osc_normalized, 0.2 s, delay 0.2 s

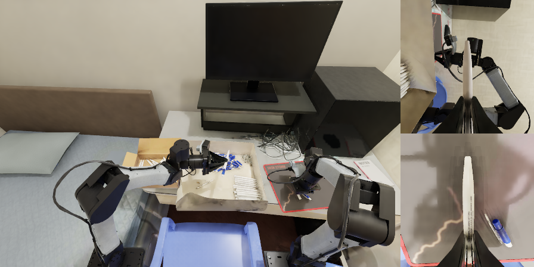R 264 -420 33, 6 -3 -100, 12 -99 4, 9. L 305 -79 208, 9 -99 -8, 8 -7 99, 9. Camera -105 -14 791, 70 4 -72, 3 -100 -3

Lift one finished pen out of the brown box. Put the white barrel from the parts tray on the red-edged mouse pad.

[-0.002, 0.007, -0.059, 0.029, 0.052, 0.001, 0.92, 0.000, 0.000, 0.000, 0.000, 0.000, 0.000, 0.92]
